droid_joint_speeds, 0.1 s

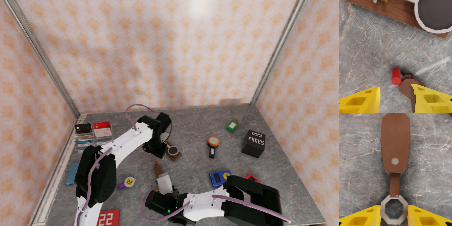R joints 69 108 49 -1 35 42, 225 23 15, 68 19 -71, 28 -96 2, 26. L joints -32 126 109 -67 -2 -6, 371 51 86, 10 -3 -100, -49 -87 -2, 29. Camera -49 8 800, 69 -3 -72, -6 -100 -1

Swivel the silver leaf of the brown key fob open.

[0.00, 0.00, 0.00, 0.00, 0.00, 0.00, 0.84, 0.01, 0.01, -0.02, 0.04, 0.02, 0.00, 0.68]
